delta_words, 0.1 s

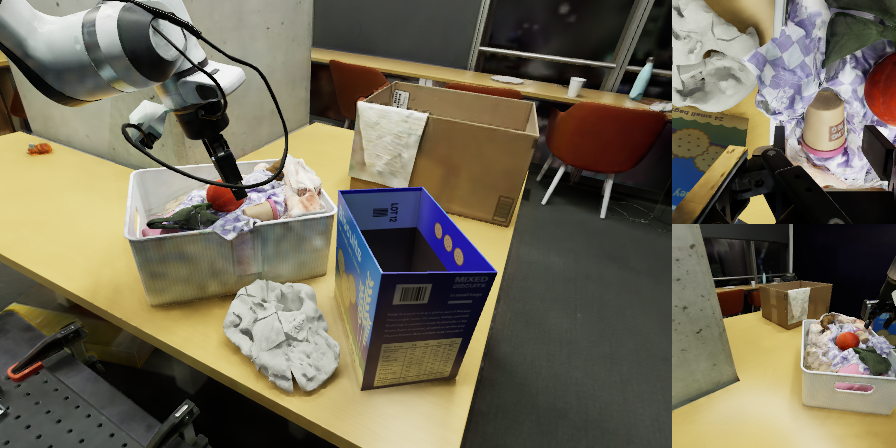R -158 322 644, 30 94 14, -42 0 91, 60. Camera 542, 4 51 86, 100 -7 0

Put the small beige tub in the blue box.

R right 15 down 30 away 18 tipaway 1 ccw 1 tipright 1 open 1
